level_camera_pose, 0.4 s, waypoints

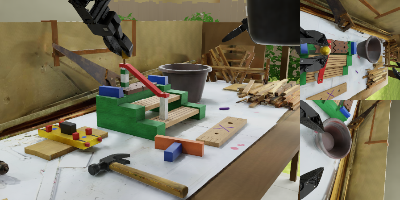R 311 99 1488, -79 57 20, 25 1 97, 92. L -79 111 1093, 40 70 59, 83 0 -56, 24. Camera 351, 0 23 97, 100 0 0
R578525622421557520525501597092 L480528523540570559583500444024

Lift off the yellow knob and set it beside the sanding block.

L488548490531570564590501457010
